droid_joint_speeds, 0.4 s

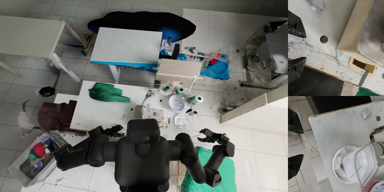R joints 36 -23 -46 -84 25 -26 81, 112 -510 115, 19 36 -91, 89 -45 1, 47. L joints 23 62 -34 -115 6 21 -21, 171 192 51, 15 -49 -86, -95 -30 1, 43. Camera 16 -14 1451, 34 0 -94, -2 -100 -1

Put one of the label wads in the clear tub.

[0.00, 0.00, 0.00, 0.00, 0.00, 0.00, 0.00, 0.51, -0.06, 0.00, 0.02, 0.06, 0.02, 0.00, -0.06, 0.53]
